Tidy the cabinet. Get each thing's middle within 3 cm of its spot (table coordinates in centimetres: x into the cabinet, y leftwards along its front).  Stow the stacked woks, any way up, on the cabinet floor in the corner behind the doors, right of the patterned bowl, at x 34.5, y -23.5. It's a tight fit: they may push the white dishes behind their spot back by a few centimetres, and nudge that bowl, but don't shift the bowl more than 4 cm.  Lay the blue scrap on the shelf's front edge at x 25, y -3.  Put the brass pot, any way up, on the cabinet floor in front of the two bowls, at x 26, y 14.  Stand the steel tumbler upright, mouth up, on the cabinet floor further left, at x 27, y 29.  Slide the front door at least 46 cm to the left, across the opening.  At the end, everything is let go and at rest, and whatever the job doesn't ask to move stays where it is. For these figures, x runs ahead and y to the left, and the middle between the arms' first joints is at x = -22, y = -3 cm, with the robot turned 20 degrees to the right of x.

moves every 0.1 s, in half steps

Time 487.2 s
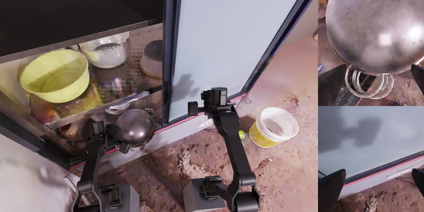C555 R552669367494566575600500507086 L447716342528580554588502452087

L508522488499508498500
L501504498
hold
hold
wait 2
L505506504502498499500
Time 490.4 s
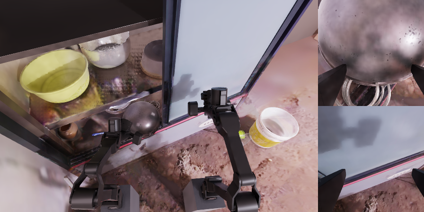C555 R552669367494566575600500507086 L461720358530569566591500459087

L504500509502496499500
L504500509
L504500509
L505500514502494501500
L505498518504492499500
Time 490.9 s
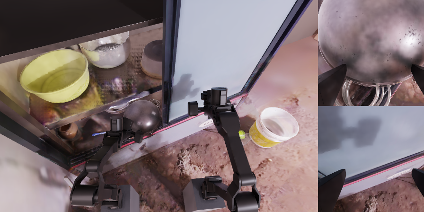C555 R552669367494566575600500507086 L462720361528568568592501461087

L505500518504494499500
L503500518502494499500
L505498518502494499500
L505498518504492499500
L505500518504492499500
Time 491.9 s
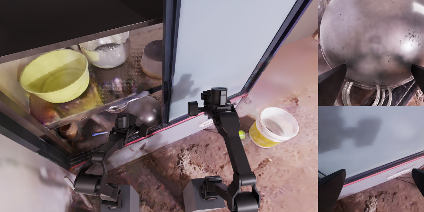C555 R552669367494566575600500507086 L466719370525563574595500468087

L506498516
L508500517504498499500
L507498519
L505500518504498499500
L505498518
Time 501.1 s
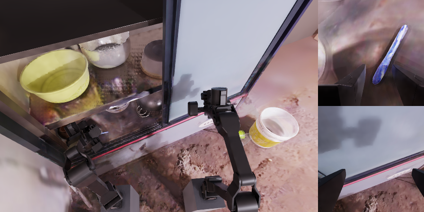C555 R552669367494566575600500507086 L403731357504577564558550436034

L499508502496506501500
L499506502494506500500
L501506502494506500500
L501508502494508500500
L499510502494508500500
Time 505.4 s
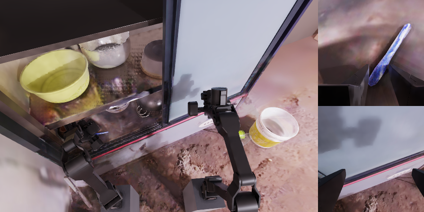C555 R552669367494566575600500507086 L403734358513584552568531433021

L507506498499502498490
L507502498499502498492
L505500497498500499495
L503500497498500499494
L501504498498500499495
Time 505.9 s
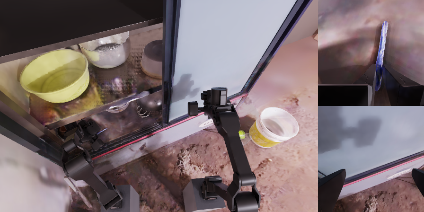C555 R552669367494566575600500507086 L403734358514584552567530433008

L499504498500500500495
L501504498500500500495
L501506496498500499495
L501504496498500499495
L501504498498500499505
L501504498
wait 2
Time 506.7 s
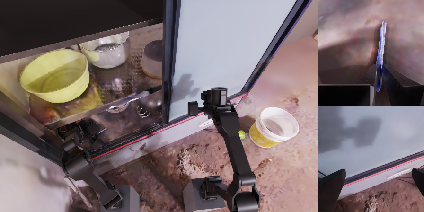C555 R552669367494566575600500507086 L403734358514584552567530433007

L507496491507496504500
L511490484516492511500
L512486480521490514500
L511480482521492514500
L507486491514496508500
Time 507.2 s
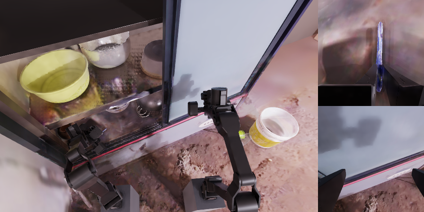C555 R552669367494566575600500507086 L406732353504578563568544441006

L502494499505498504500
L499496502
L499496502
L499496504
L499496504
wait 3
L505494497501498496500
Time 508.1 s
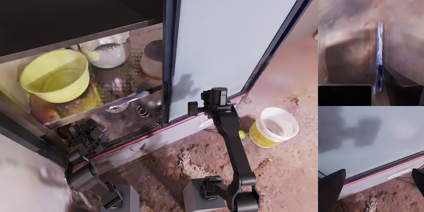C555 R552669367494566575600500507086 L406731354503577564568545442006

L521480493503492490500
L542468484505486483500
L556460476504480476500
L564458470504476472500
L565462466504476470500
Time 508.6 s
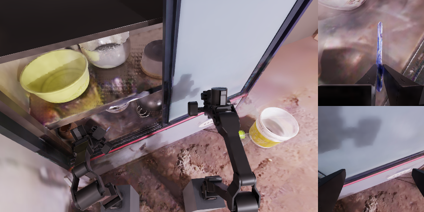C555 R552669367494566575600500507086 L416723350506574567581536454006

L559470466504478472500
L547478472503482476500
L530488481502488484500
L513496491500496494500
L503500497
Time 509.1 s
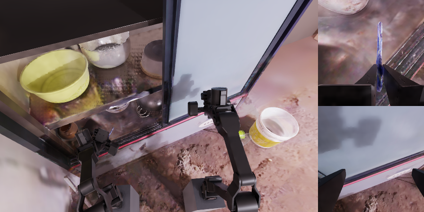C555 R552669367494566575600500507086 L426718344509571570591522466006

hold
hold
hold
L511482507502500499500
L537434523506502493500
L572372532510506486500
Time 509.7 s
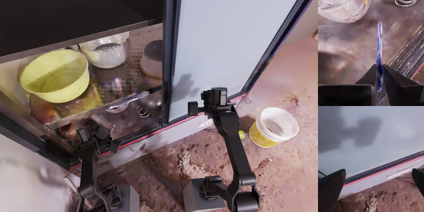C555 R552669367494566575600500507086 L431709347512569571591521464006

L604328520514508479500
L618318493515508477500
L606342469510508478500
L567398467507506483500
L526460482502502492500
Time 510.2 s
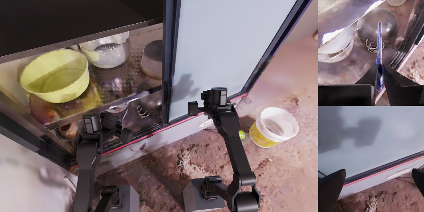C555 R552669367494566575600500507086 L454674344527559576591509460006

L505494495
hold
hold
hold
L498496501
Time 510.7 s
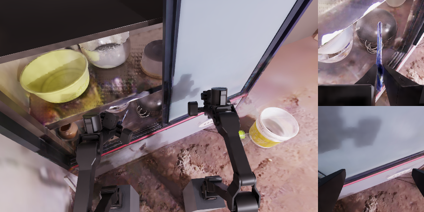C555 R552669367494566575600500507086 L455674344527559576591509460006

L498490508498500501500
L495480517496500505500
L495472526494498507500
L493466531492498508500
L494462538491498510500
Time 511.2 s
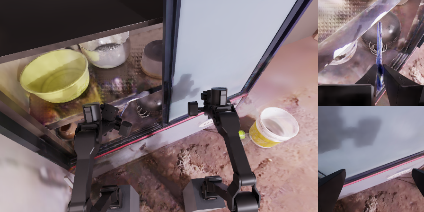C555 R552669367494566575600500507086 L453667349524564573591511461006

L490460543491498510500
L491460547489498511500
L493464550488498513500
L494468552488498513500
L494474552488498513500
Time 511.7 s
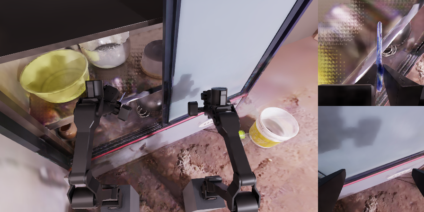C555 R552669367494566575600500507086 L451658362515573567591517461006

L495480548488500515500
L496488546488500515500
L497492543490500514500
L498498537491500512500
L500500531491500510500
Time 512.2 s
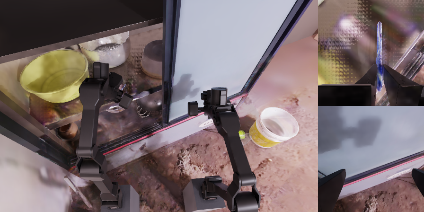C555 R552669367494566575600500507086 L450656372506580560588523460006

L499502525493500509500
L499504518496500507500
L499504510
L501500504
hold
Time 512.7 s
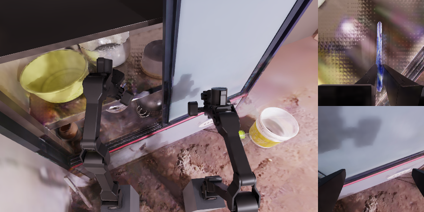C555 R552669367494566575600500507086 L450657375503582558588526459006

hold
hold
hold
L502504501
L501508502499498502500
L501510502
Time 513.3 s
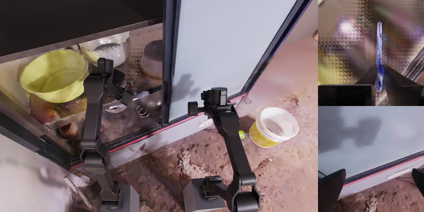C555 R552669367494566575600500507086 L450658376502582557587526459006

L499508502
L499504502499500502500
L501504502
L501506502501498502500
L501510502
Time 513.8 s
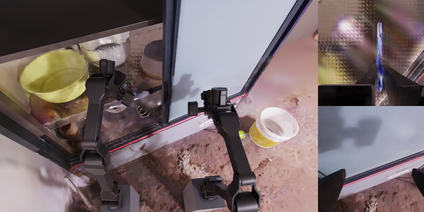C555 R552669367494566575600500507086 L450659376500582558587528460006

L501508502501498502500
L499508502
L499506502
L500504500
L500504500
L500504500
L500504500
hold
L500504500
hold
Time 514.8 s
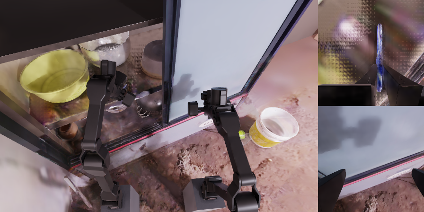C555 R552669367494566575600500507086 L450659376499581559587529461006

L500502500498500499540
L500502500498500499540
L498500499500500500540
L500500500500500500524
L500500500500500500512
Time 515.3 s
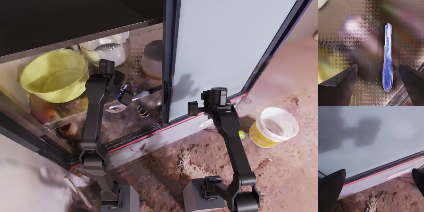C555 R552669367494566575600500507086 L448659377497580559588531463057

L500500500500500500505
L504502499
L504504499
L504502499
L504502499
L502492492501502498500
L499482487502504499500
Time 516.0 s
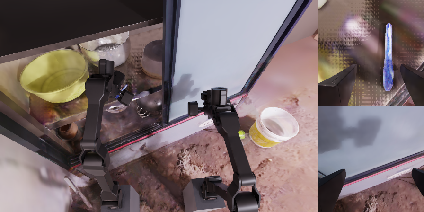C555 R552669367494566575600500507086 L448659376498581559588530462060

L497476482502504499500
L495470482505502497500
L497478489
L499488498
L500496500
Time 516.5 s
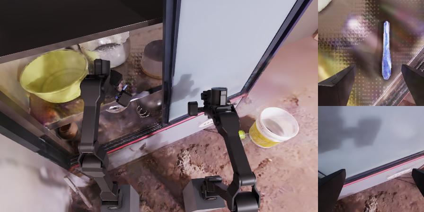C555 R552669367494566575600500507086 L447655374500580560588529462061

L500494500
L500496500
L500494500
hold
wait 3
L502498501
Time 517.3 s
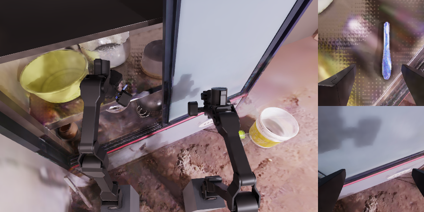C555 R552669367494566575600500507086 L447655374500580560588529462061

L502498499504498499500
L504498499507498498500
L509498498508498494500
L511498497510496492500
L514498495513494491500
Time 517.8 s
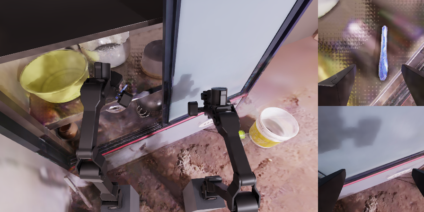C555 R552669367494566575600500507086 L449654373501576565589528465061

L516498494515494490500
L517500490518496486500
L516504488519496484500
L519506484519494482500
L520508481519494482500
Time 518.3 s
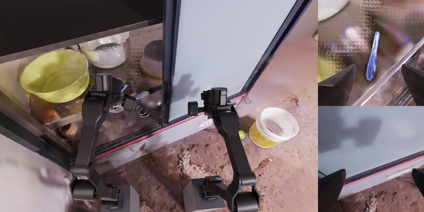C555 R552669367494566575600500507086 L454655370507563577594522474061

L520514479521496483500
L520518474522496481500
L519522470520498479500
L519524468521498477500
L518528465521498477500
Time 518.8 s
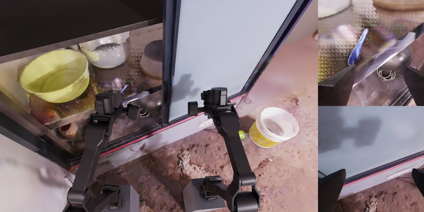C555 R552669367494566575600500507086 L458659363514546588597509479061

L518532465520498479500
L516534465520500479500
L514536462518502478500
L512536464516502480500
L511536466515502481500
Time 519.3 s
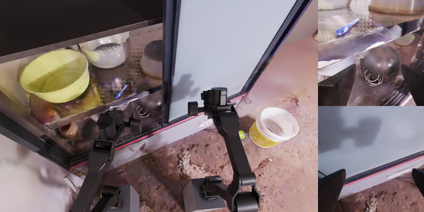C555 R552669367494566575600500507086 L462668354521528594598495480061

L511536468515502481500
L510534470513502483500
L508530471511502484500
L506528477509502488500
L505522481509502490500
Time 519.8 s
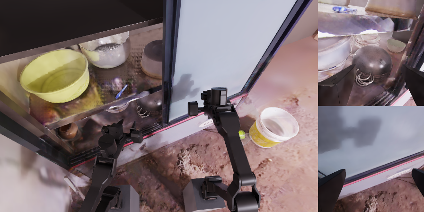C555 R552669367494566575600500507086 L464675348525515596596485477061

L504518487506502493500
L502510492
L501502496
hold
hold
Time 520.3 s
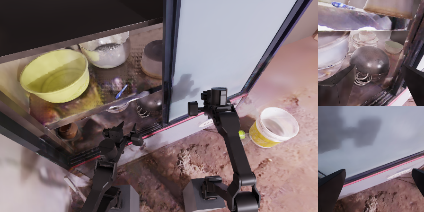C555 R552669367494566575600500507086 L465677346526512596596483476061

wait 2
L497500503
L491500512502496501500
L481500524503492503500
L473502536504488507500
L461504545506482510500
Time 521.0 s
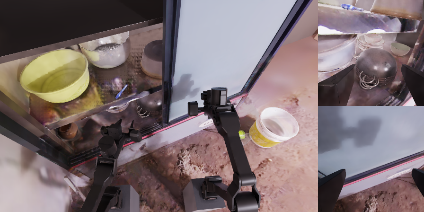C555 R552669367494566575600500507086 L460677351520511597597486482061

L451504551509478511500
L441506554509476511500
L433512554509474513500
L425518554508470515500
L418522550508468517500
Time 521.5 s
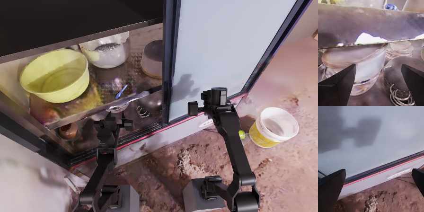C555 R552669367494566575600500507086 L444680365496504600600498504061

L411526544506468516500
L407530535506468516500
L408534526506468516500
L406538518504466516500
L409538508504468516500
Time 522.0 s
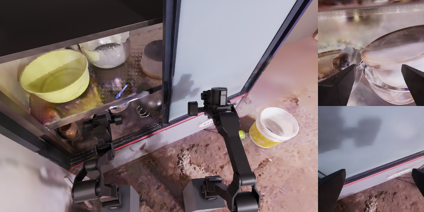C555 R552669367494566575600500507086 L420689372467497595594510533061

L415536501502470515500
L423536493503472513500
L432534490501476511500
L442530486502480509500
L454524485500482508500
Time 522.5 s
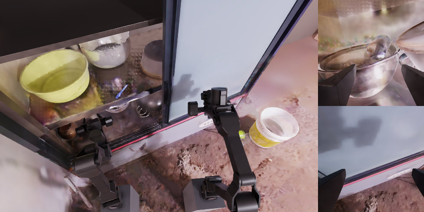C555 R552669367494566575600500507086 L402697369449492585583519552061

L468518489500486506500
L481512493499492504500
L492504498
hold
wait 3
L499498512499506504500
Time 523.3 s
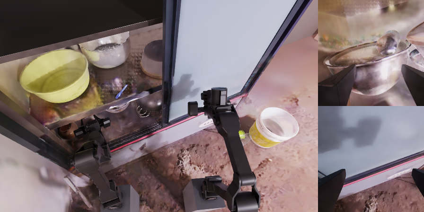C555 R552669367494566575600500507086 L398699368445490583580521556061

L496494524498510508500
L493494525498510508500
L494494523497510510500
L493494525497512510500
L495496526498512508500
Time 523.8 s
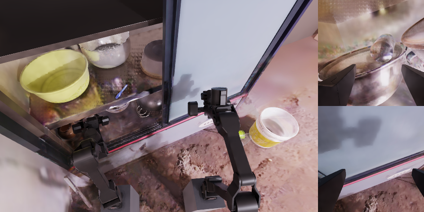C555 R552669367494566575600500507086 L397697375454489588583528547061

L495496526498510508500
L493494525499510510500
L494492523500510508500
L494494521500510508500
L496496522498508508500
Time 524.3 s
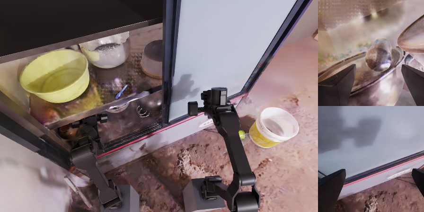C555 R552669367494566575600500507086 L396696381463486592585535540061

L495496519498508508500
L497498518499508504500
L496496515501506504500
L496494513501506504500
L497498512501506504500
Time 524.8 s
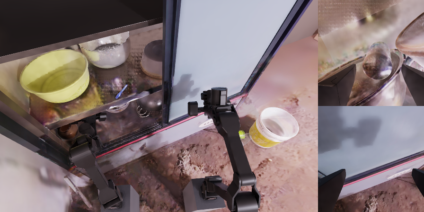C555 R552669367494566575600500507086 L395695385469485594585539535061

L497498512501506504500
L497498510
L497496510499504504500
L498496508
L498498508501504502500
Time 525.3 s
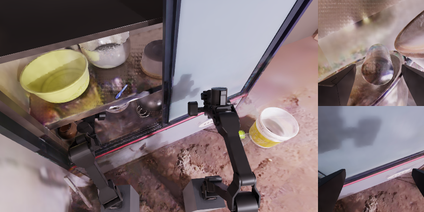C555 R552669367494566575600500507086 L394695387472485595585541531061

L498498508
L498496508501504502500
L498498508499504504500
L498500508
L498500508499502502500
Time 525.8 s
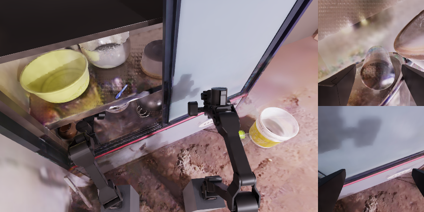C555 R552669367494566575600500507086 L394694389476484596585543529061

L496498507501504502500
L498496508
L498496508501504502500
L498498508
hold
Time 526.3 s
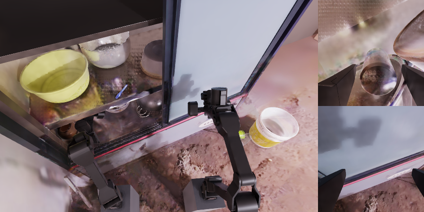C555 R552669367494566575600500507086 L394694391479483596586544527061

hold
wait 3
L500500500500500500495
L500500500500500500495
L500500500500500500490
L498500499500500500490
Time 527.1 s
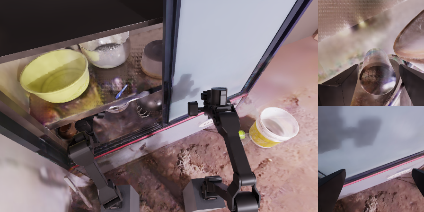C555 R552669367494566575600500507086 L394694391479483596586544527048

L500500500500500500490
L500502500500500500490
L501502498500500500495
L501500498499500502490
L502500501500500500490
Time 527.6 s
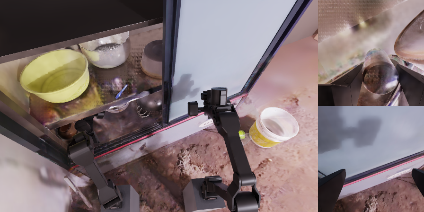C555 R552669367494566575600500507086 L393694391479482596585545527041

L502500501500500500495
L502500501500500500490
L502500501500500500495
L500500500500500500495
L500500500500500500495
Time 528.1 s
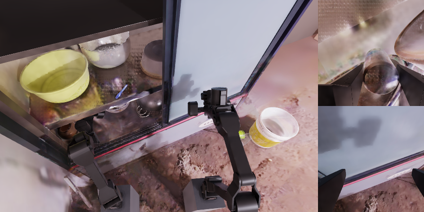C555 R552669367494566575600500507086 L393694391478482596585545528040

L500500500500500500505
L501494490502502501500
L503488480505504504500
L505482474507506504500
L502490484506504502500
L507496483502502501500
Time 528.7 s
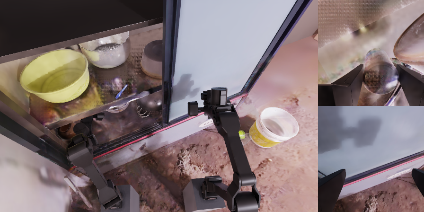C555 R552669367494566575600500507086 L394692387482479596585545526040

L510500478499500498500
L512502472
L511502474499500498500
L512502472499500498500
L509500482
